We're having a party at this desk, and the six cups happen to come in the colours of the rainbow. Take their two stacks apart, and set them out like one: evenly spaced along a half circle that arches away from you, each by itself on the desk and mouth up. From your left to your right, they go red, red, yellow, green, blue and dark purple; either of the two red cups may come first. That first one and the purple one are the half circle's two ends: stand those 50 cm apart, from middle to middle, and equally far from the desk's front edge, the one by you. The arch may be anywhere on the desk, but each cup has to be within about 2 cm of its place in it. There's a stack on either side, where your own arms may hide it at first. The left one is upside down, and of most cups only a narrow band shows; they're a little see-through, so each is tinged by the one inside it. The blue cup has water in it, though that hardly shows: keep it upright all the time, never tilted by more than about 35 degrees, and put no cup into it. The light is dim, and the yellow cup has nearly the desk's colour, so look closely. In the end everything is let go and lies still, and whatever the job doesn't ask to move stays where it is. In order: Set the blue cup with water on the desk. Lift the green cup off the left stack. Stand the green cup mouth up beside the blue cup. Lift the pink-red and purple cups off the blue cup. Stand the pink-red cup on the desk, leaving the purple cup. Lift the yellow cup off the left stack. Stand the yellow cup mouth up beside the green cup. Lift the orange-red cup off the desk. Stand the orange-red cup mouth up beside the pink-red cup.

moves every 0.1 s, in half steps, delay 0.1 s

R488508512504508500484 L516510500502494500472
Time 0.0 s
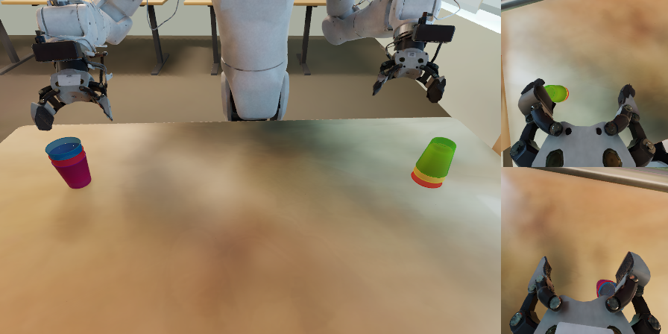C538 R418573377523556421404500472121e392552505 L589572406479560423404501527120e580558527

R474516524506518500484 L530518500504486500472
R456530546510530500490 L556534498508474500482
R439540563514540500500 L572542499510468502500
R435546569516544500500 L578548501512466502500
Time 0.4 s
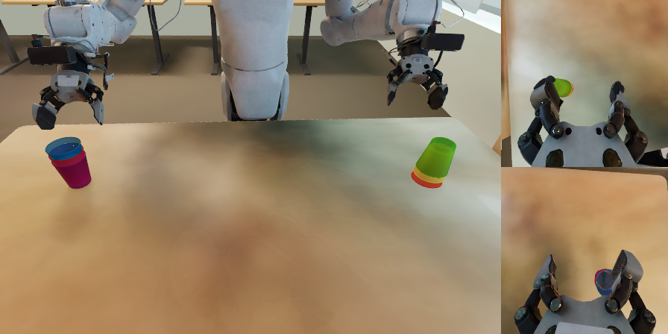C538 R410577383509560421401501489105e395552510 L597577406489563423401501514092e579559526

R437544569516544498500 L580548499512466502500
R447538560514538498500 L566540499510470502500
R454532550512532500500 L556534498508474500500
R468522536510522500500 L538524498504482500500
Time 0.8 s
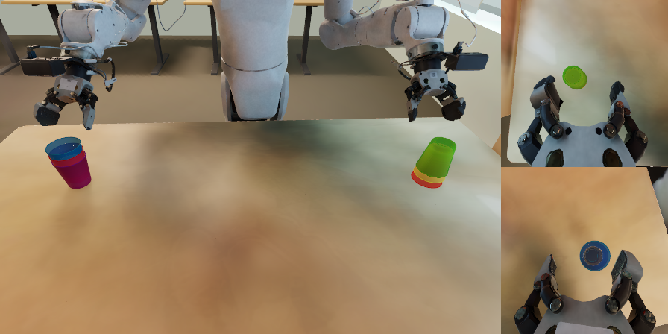C538 R398585394488568427401501517105e399553518 L611585407505569428400500493092e578561523

R480516526506514500500 L526518498504488502500
R490506512502508500500 L514508498502494502500
R498504506 L506502500
hold
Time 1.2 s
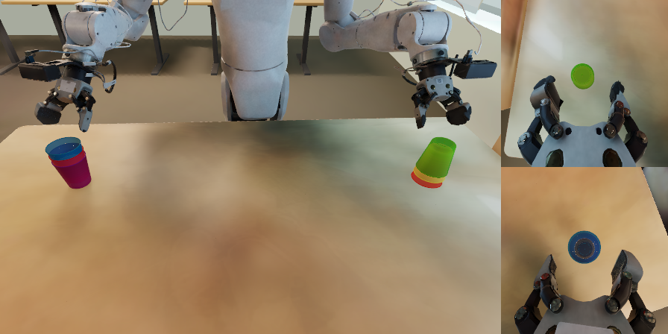C538 R393588400480571433404500529105e401554521 L617589406511571430401499484092e577562520

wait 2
R500512494500500500492 L504518492500500500492
R498524488500500500492 L506536482500500500492
R496536484500500498495 L504550476500500500495
R496540480 L506554474
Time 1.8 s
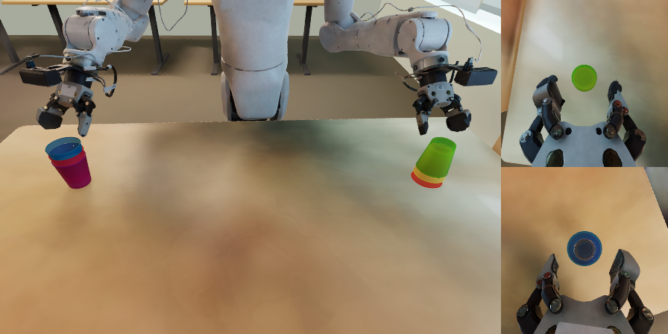C538 R393591398480571432404500529098e401554520 L618594404512571430401500483085e577562519

R498536484 L504546478
R500526488 L502536482
R500512494500498500464 L500518490502502500461
R500504496500498500464 L498506496502502500461
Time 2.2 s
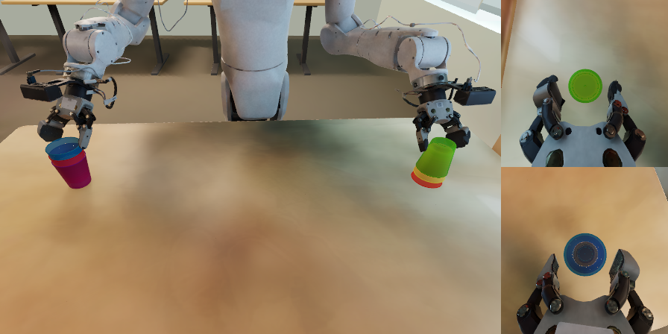C538 R393598396480571432404501529091e402556517 L619602401511571430401499483078e578563516

R500502498500500500477 L500500498500500500474
R498502500500500500487 L498500498500500500487
R500482500502500500487 L498480498500500500487
R500460500502500500487 L498458498500500500487
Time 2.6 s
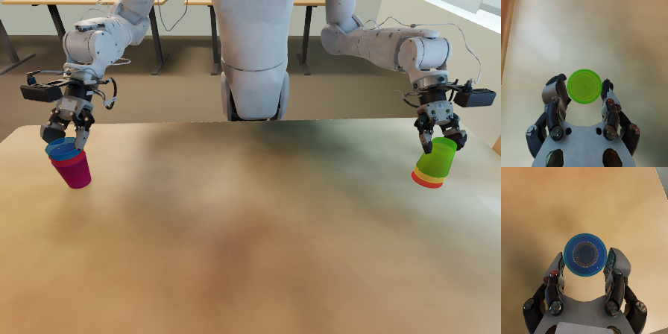C538 R393598395480571432404501529075e402556517 L619602400511571431401500484059e578563515

R500428494 L502428496
R498410494 L504412496
R498414494 L504418496
R498430494 L502432496
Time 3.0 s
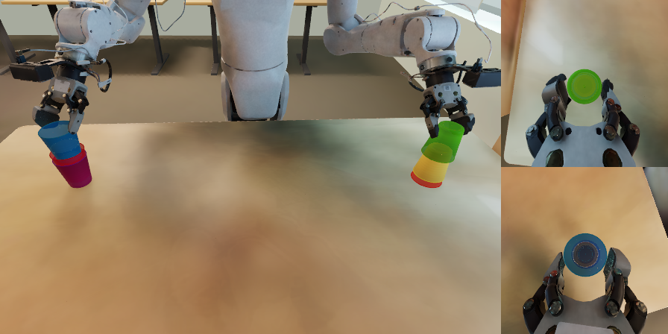C538 R393585396481572434404501529075e398554515 L619589401511572431401499484059e580563514

R498462494 L502462496
R498482494 L502482496
R500496498
R500496498
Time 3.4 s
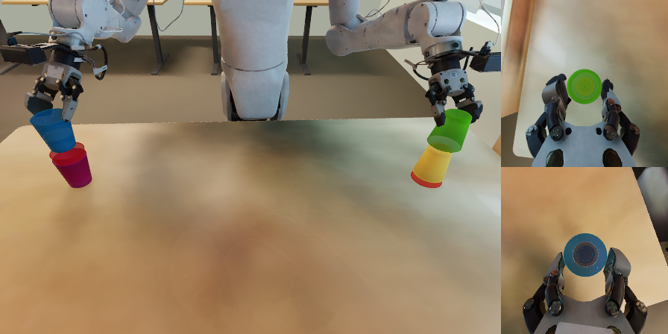C538 R392579396480572433404501529075e396553514 L619583400511571431401500484059e582563512

R500496498
R500496498
R500496500
hold
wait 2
